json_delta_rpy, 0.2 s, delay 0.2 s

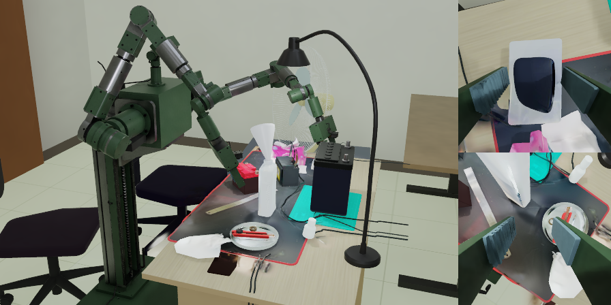R 409 -238 152, 39 22 -89, 57 -82 4, 47. L 623 336 70, 40 -7 -91, -20 -98 -1, 71. Camera 905 -1674 802, -32 88 -34, 94 34 0

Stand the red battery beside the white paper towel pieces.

{"left": {"position": {"x": -9.0, "y": -7.8, "z": 24.4}, "rotation": {"roll": 0.3, "pitch": 0.9, "yaw": -0.8}, "grip": 0.81}}
